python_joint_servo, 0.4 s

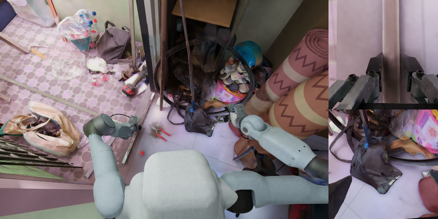R joints -46 -7 -11 125 96 -30 18, 420 -345 441, 54 12 -83, 27 -96 3, 101. L joints -9 -70 127 -63 -127 -8 -3, 516 205 78, 38 -18 -91, -42 -91 0, 22. Camera 25 22 1514, 39 -1 -92, -8 -100 -2
right.servo_j([-0.801, -0.130, -0.192, 2.175, 1.675, -0.516, 0.318])
right.gripper.move(0.101)
left.servo_j([-0.159, -1.222, 2.213, -1.099, -2.220, -0.133, -0.056])
left.gripper.move(0.022)

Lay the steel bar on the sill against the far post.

left.servo_j([-0.144, -1.231, 2.208, -1.074, -2.224, -0.126, -0.050])
left.gripper.move(0.000)
